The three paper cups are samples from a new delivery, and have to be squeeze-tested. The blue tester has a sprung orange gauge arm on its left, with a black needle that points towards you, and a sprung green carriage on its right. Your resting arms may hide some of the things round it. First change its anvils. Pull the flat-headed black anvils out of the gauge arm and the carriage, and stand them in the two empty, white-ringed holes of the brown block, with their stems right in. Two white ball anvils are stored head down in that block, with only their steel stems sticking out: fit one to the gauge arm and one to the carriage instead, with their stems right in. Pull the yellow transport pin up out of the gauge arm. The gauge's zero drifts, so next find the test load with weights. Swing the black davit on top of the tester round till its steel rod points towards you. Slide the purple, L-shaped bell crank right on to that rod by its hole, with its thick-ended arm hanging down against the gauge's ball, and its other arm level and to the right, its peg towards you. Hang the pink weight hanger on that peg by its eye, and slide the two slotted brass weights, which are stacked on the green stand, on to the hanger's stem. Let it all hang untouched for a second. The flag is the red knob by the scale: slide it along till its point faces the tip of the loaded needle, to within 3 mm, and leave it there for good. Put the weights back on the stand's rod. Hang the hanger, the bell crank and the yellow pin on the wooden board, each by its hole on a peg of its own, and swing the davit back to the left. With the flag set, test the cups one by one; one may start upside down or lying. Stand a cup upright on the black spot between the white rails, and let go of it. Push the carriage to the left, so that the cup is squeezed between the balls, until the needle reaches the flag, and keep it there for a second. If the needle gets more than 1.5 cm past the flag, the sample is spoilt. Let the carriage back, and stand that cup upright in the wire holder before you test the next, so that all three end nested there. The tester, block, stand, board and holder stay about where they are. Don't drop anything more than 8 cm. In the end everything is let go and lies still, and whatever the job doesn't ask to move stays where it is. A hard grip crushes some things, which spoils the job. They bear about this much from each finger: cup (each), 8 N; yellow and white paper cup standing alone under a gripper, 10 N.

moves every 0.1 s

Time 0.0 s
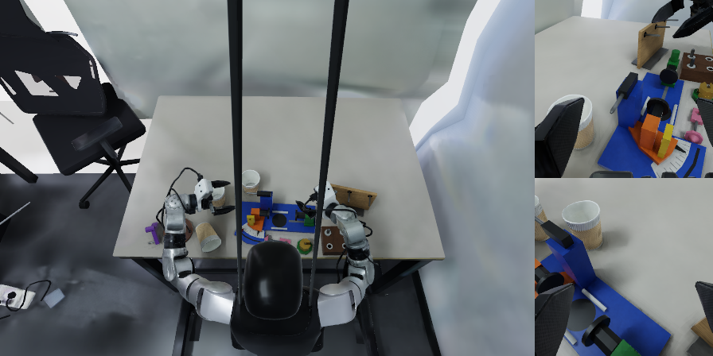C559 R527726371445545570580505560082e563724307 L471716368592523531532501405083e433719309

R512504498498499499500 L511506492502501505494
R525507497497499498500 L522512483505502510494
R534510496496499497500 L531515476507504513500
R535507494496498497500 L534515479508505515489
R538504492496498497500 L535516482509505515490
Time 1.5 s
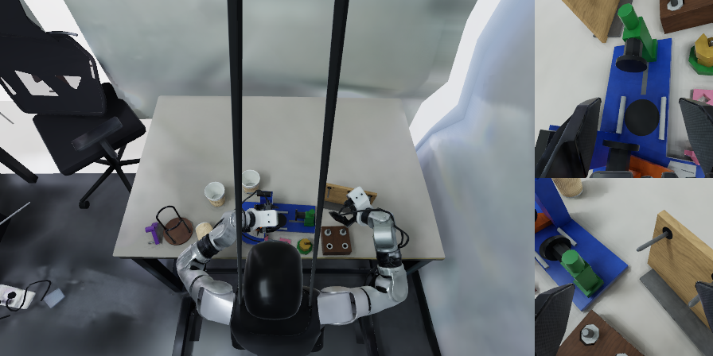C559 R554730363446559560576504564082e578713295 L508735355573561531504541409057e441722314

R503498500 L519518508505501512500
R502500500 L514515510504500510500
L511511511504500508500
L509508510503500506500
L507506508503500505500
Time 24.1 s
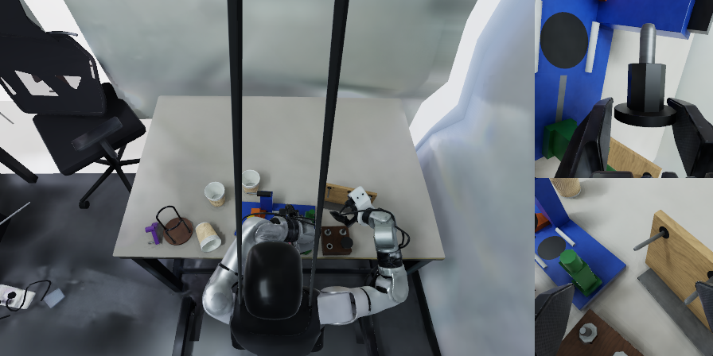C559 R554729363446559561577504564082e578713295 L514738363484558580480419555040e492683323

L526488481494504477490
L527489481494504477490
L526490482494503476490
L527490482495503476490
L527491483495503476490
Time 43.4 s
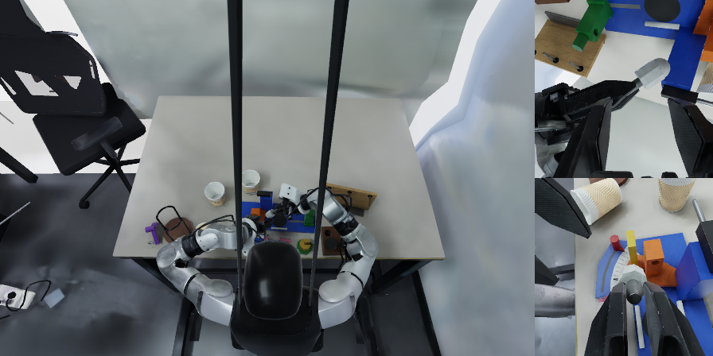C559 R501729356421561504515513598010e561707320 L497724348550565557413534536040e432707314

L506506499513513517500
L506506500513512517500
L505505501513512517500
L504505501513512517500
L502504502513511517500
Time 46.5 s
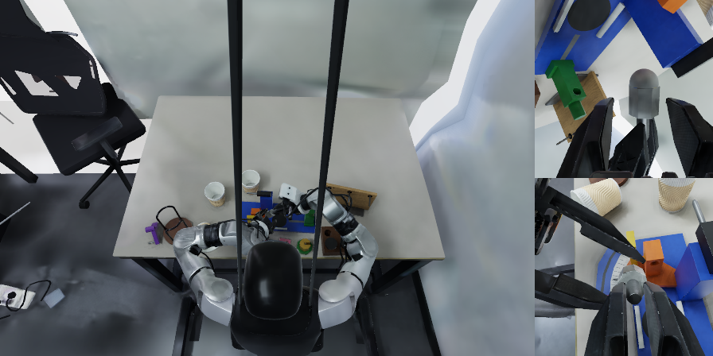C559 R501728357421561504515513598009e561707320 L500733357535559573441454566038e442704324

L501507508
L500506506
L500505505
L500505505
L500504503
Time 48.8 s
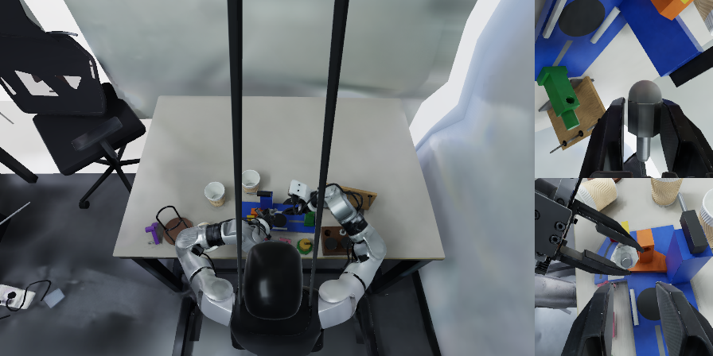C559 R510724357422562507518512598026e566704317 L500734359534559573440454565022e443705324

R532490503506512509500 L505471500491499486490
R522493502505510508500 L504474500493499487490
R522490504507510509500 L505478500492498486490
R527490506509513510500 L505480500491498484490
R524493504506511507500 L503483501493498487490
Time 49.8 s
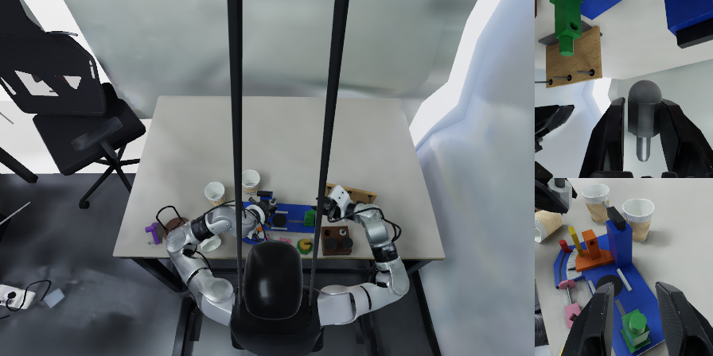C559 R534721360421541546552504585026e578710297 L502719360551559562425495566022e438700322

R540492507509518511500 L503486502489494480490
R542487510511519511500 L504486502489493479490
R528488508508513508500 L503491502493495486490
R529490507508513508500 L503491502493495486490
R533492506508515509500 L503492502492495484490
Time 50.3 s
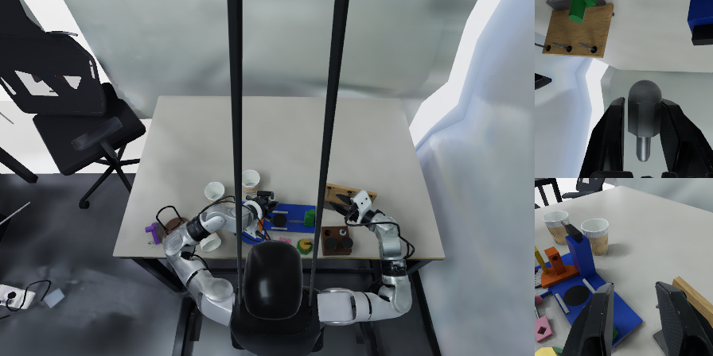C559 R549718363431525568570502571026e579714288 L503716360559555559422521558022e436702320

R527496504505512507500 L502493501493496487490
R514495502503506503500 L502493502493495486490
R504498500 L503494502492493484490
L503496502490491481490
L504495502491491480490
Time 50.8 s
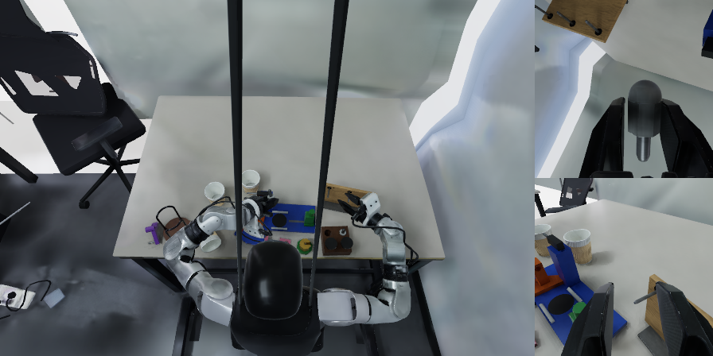C559 R554717364435519574575502566026e578716285 L503715362564550559423546544022e435707318

L504496502491490480490
L505497501491490480490
L505499501491489481490
L504501502491489481490
L504503502492488482490
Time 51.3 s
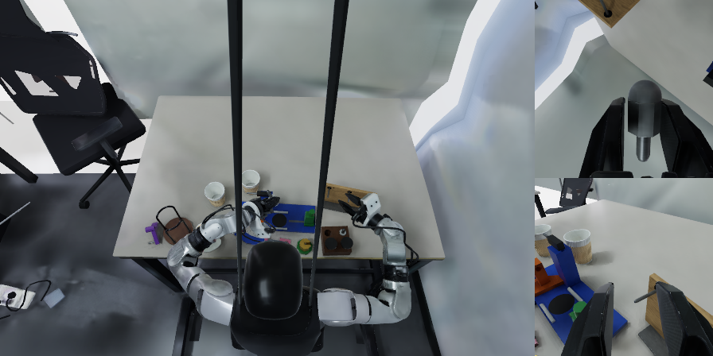C559 R554717364435519574576503565026e578716285 L505717363566542562434571522022e436715315

L502504503492488482490
L502506503493487483490
L502508503493486484490
L503510502493486484490
L503513502493486485490
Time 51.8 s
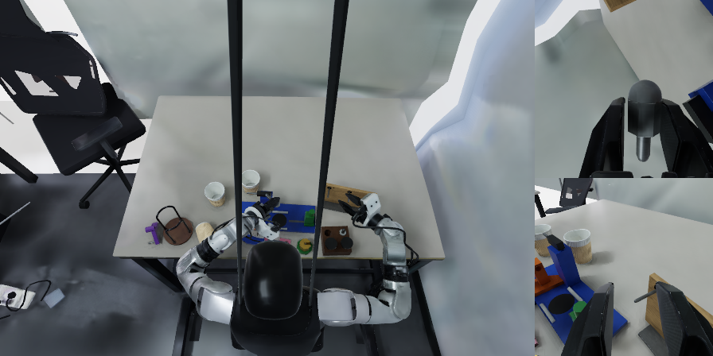C559 R554717364435519574576503565026e578716285 L505722364562536570451587498022e441725311

L502515502493485486490
L503516502493485486490
L503519502493484487490
L503521502493484487490
L502525502492483488490
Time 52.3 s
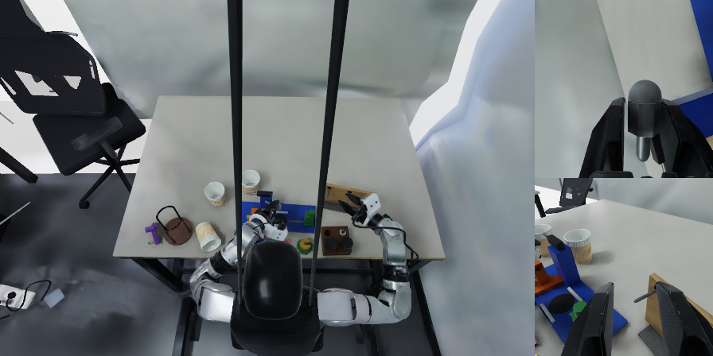C559 R554717364435519574576503565026e578716285 L505731366550536579473593475022e449735305

L502527502492483489490
L502527501494485491490
L503524500496489493490
L503520500497492495490
L505515499498494496490
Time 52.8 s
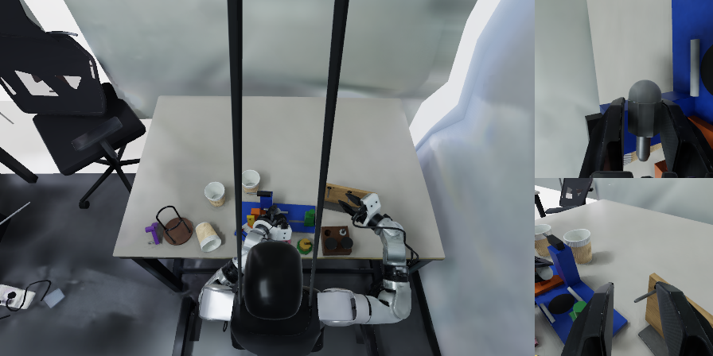C559 R554717364435519574576503565026e578716285 L504743367537540584490592461022e456740299

L505509498499496497490
L503506497500498498490
L502504498500499498490
L502504497500500498490
L501503497500499497490
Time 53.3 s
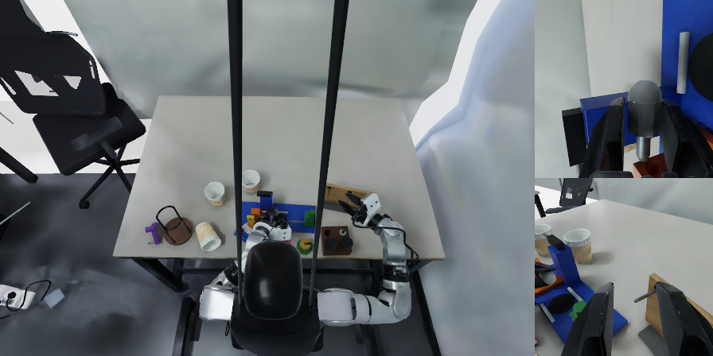C559 R554717364435519574576503565026e578716285 L502747368532541585494591459022e458741297

L501504497500499497490
L501503498499499497490
L504501497
L506499497
L507498496501502498490
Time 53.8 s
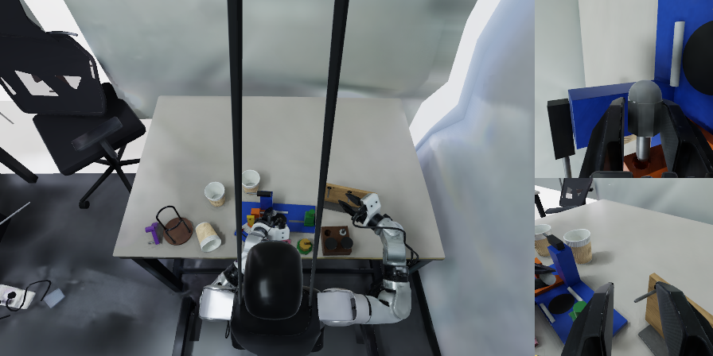C559 R554717364435519574576503565026e578716285 L500749368530542586496590457022e458741296

L507497496501502498490
L508497496501503499490
L508496496501503499490
L507497497
L504497498
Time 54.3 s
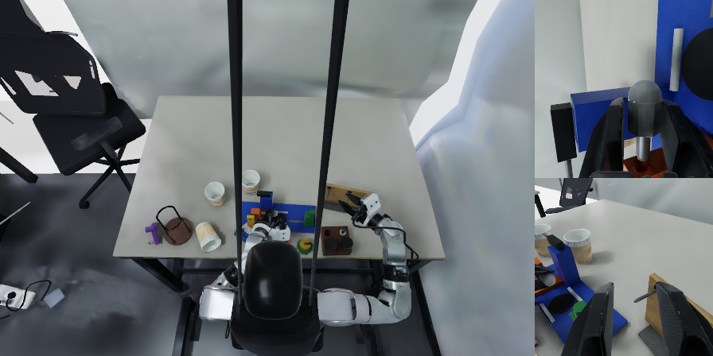C559 R554717364435519574576503565026e578716285 L502748368532541585496590458022e458742296

L503499499
hold
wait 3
L497500500
L495500501
L493500501
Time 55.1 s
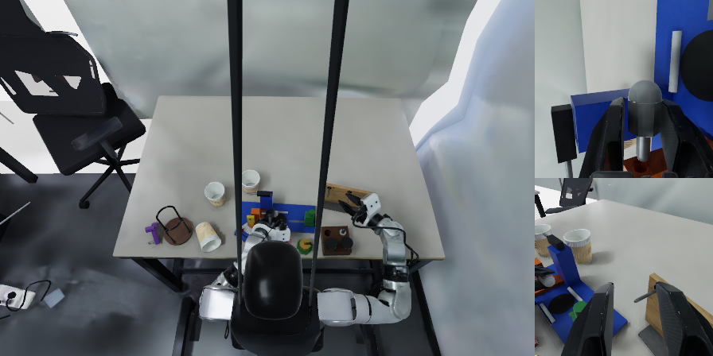C559 R554717364435519574576503565026e578716285 L502748367533541585496591458022e457741296

L492499502
L492500501
L492499501
L491499501
L490499501
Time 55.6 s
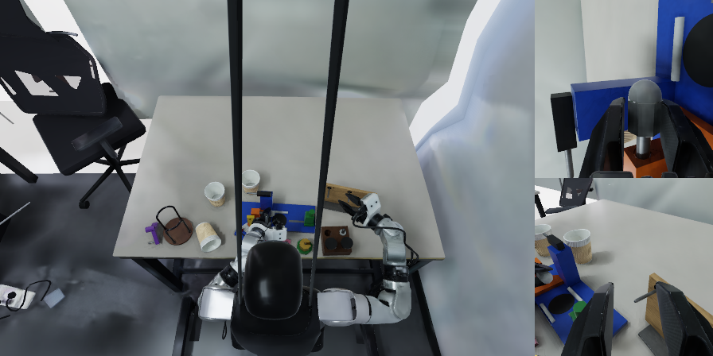C559 R554717364435519574576503565026e578716285 L499748368533541585496591458022e455741295

L492499501
L491500501
L491500501
L493500501
L492500501
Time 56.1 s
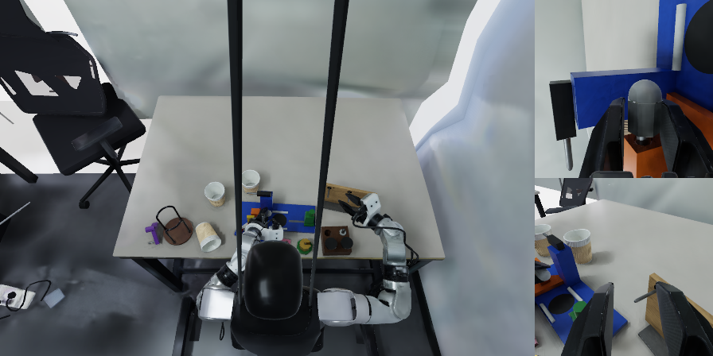C559 R554717364435519574576503565026e578716285 L496748368533541585496591458022e453741294

L491500501
L492500501
L495500501
L497500501
L497500501
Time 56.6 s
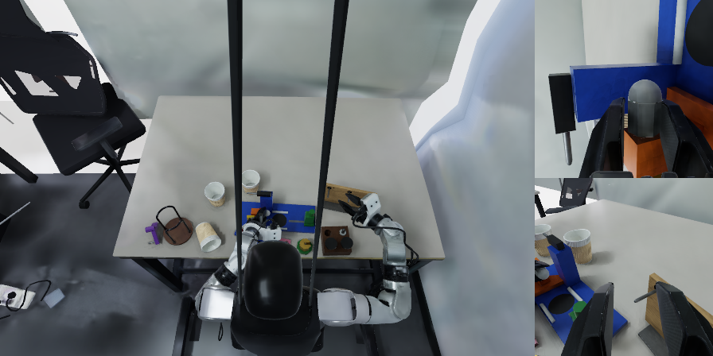C559 R554717364435519574576503565026e578716285 L495748368533540585497591458022e452741294

L497500500
L497500500
L497500500
L498500501
hold
hold
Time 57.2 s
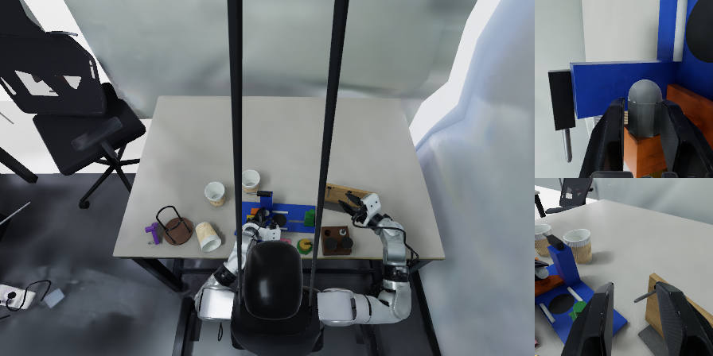C559 R554717364435519574576503565026e579715286 L494748368533541585497591458022e451740294

hold
R502499505496498494500 L500500500500500500515
R503498509491496489500 L500500500500500500515
R505503510487495484500 L498496492500500500511
R507512506484496484500 L495493484
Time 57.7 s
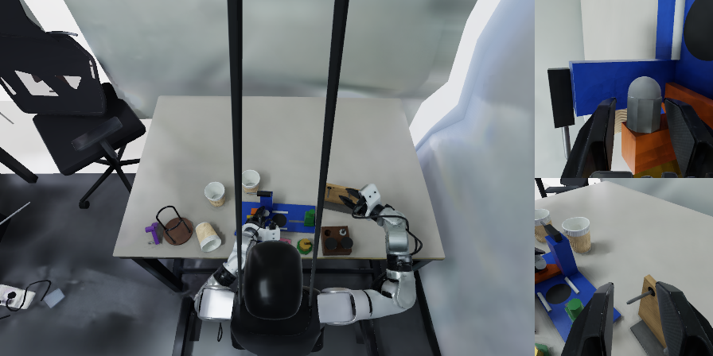C559 R554715366435533568572498569026e580709291 L494748367533541585497590457035e451740293

R508517502483496484500 L494489479
R508518499483496483500 L494487479
R508518497485496485500 L500490472499499496500
R508518496487497486500 L504494464497498493500
R508517496489498488500 L507497459496497491500
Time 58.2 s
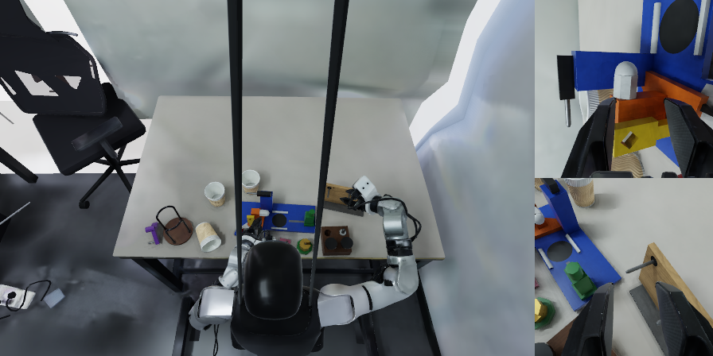C559 R556720366440559554566498575026e580700298 L491746354533543584502589454035e448740283

R508516495489498488500 L493490469497497489500
R508515494489497487500 L479484480497496487500
R508514494490497488500 L471480487498496487500
R508515493490498488500 L470480495498496487500
R508516492490498488500 L468479502499497488500
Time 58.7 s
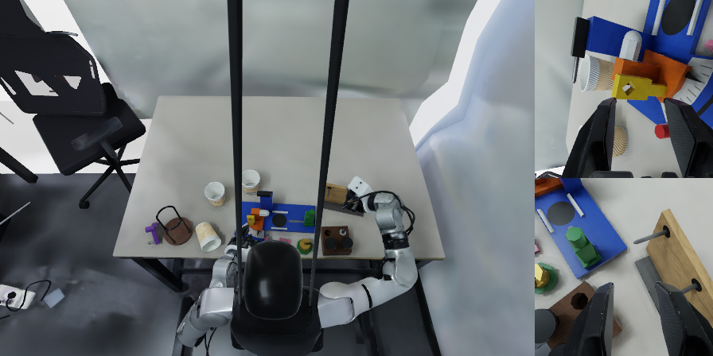C559 R558725363448575541561499580026e579697301 L481740348535542584519585450035e442737273

R508516492491498488500 L466478506500497488500
R506511494494498491500 L477485504500498491500
R506512492493498490500 L479481507501497489500
R506515489491497488500 L477478510501495486500e505504502
R506514490492497488500 L478481509501495487500e506505503
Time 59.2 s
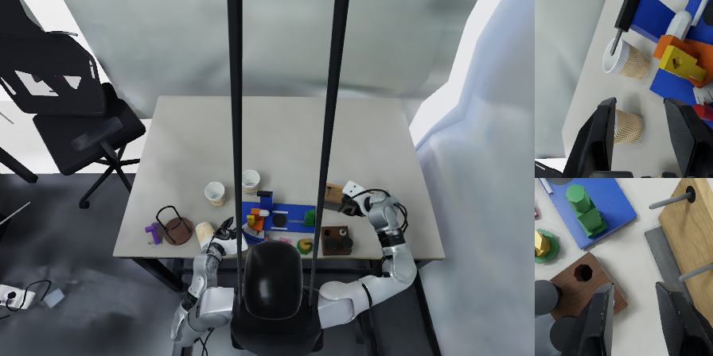C559 R559731359458586529557500582026e578696302 L470730351537534586537580453035e439734273

R507518487491497487500 L480486514502494485500
R508522484490496485500 L482489519504495484500
R506517487492497488500 L487494516503496487500
R506513490494498491500 L487499514502497491500
R504509492496499493500 L487501514501498493500
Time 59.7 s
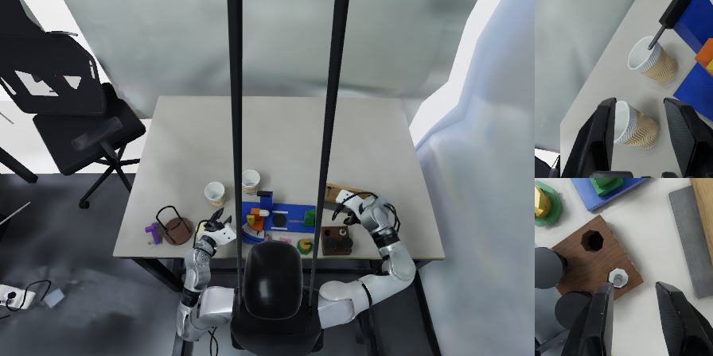C559 R561739353470594515552503585026e578696303 L464726358537524590553574459035e441737276

R504509492497498494500 L487501516502498493500
R504508493497499494500 L488502513501498494500
R505507494498499495500 L491502510501498496500
R504506496498500496500 L492501509501498497500
R503505497499500496500 L493501508501499497500
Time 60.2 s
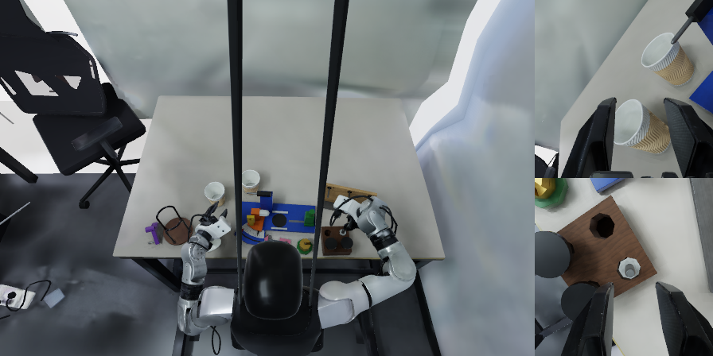C559 R561742349475596510550504586026e578696302 L460726363536519591559571462035e442737280

R504505498499500496500 L494501507501499496500
R503505497499500496500e500495501 L494501507501499496500
R504505498499500497500e500495501 L494501507501499497500
R501503498 L496501504
R500502500 L497501502
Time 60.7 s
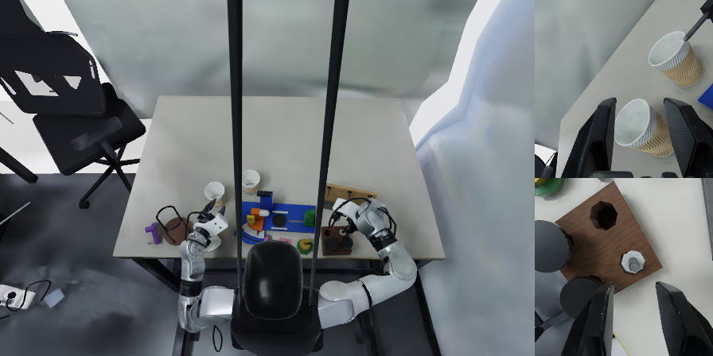C559 R562744348479597508550504587026e578695302 L458726366535517592562570464035e442738281

hold
R501499502
R501499502
R501499502
hold
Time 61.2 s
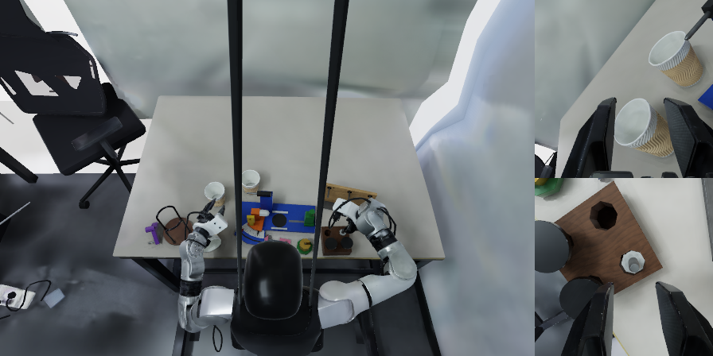C559 R562744348479597508550504587026e578695302 L458726366535517592562569464035e442738281

hold
hold
R499509501500499501500
R498517501
R498521501499499502500
R498515501
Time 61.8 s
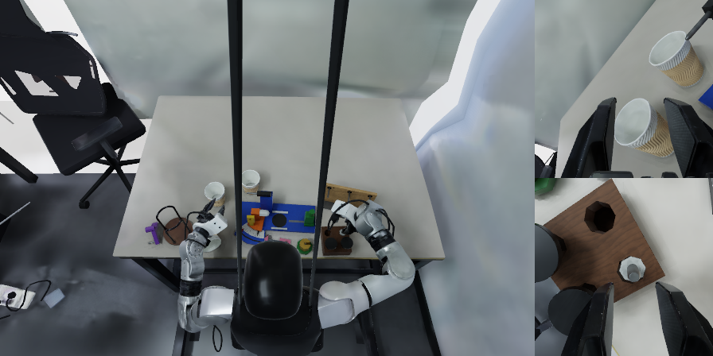C559 R562748349478597508549504587026e578697302 L458726366535516592562569464035e442738281

R498512501
R498511500
R497512499
R498511499
R498509499
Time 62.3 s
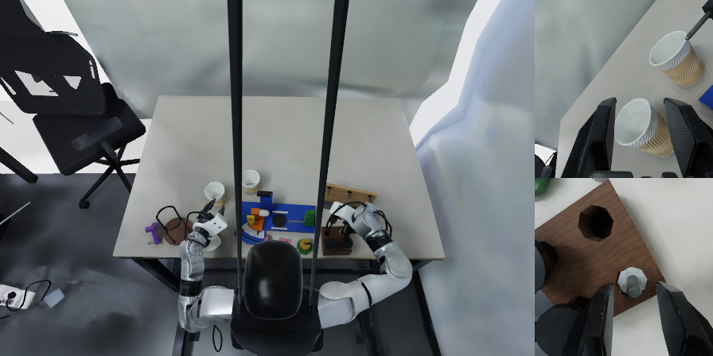C559 R561752349477597508548504587026e578699303 L458726366535516592562569464035e442738281

R498509499
R498509499
R499506499
R500502498
R501501498500499500473
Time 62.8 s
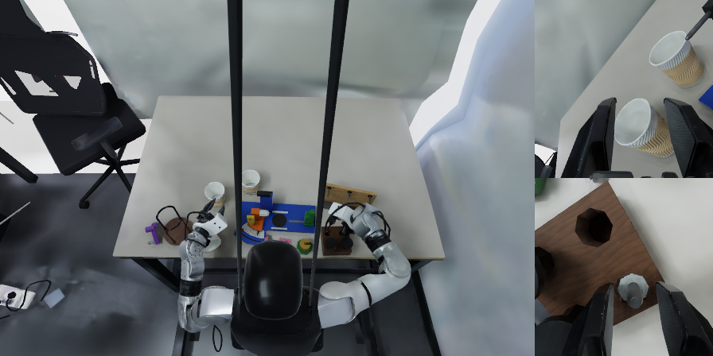C559 R560754349477597508549504587020e577700304 L458726366535516592562569464035e442738281

R501501498500499500473
R502501498500500500486
R501501499499500500491
R501501499499501500491
R500501499499500500491
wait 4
R500495499 L515502496501505499500
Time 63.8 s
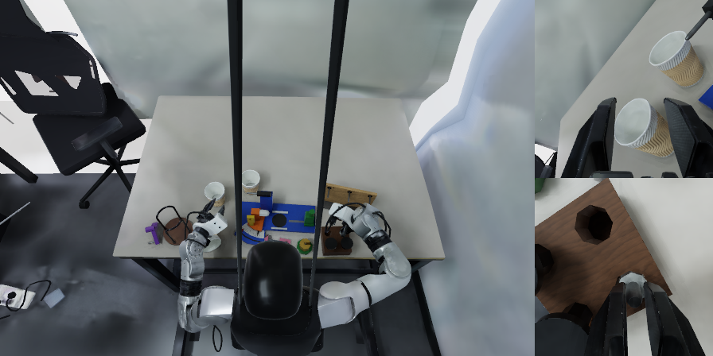C559 R560754349477597508548504588010e577700303 L458726366536516592562569464035e442738281

R500490499 L530504492503510497500
R500484501 L542505488504514496500
R501487501 L532503491503511497500
R501487501 L533503491503511497500
R501486501 L536504490503512497500
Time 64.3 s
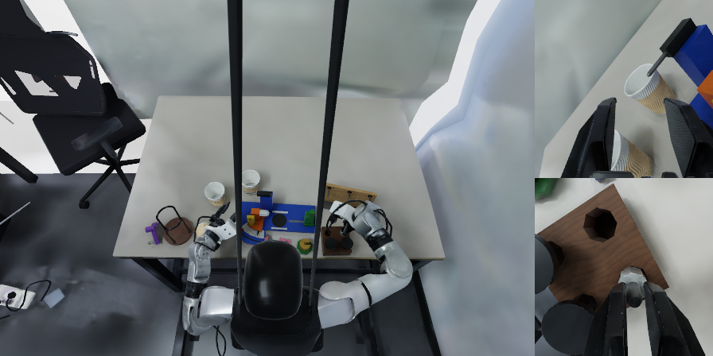C559 R560750349477597507548505587010e578698303 L471727362550510586559569458035e445739280

R501482502 L543507487503515496500
R500487501 L531506491502511498500
R501487501 L532506490502511497500
R501485501 L536506490503512497500
R502481502 L544507487503514496500
